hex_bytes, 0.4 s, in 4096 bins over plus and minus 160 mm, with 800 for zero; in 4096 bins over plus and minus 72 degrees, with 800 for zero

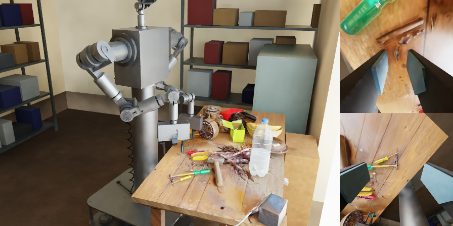R 17 695 1358, 0 100 0, -98 0 -18, 82. L 137 857 1881, 0 100 0, 89 0 -46, 27. Base. Camera 879, 0 34 94, 100 0 0

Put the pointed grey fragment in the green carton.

80080080080080080000080B80587D7FB8007FCBC4800800800
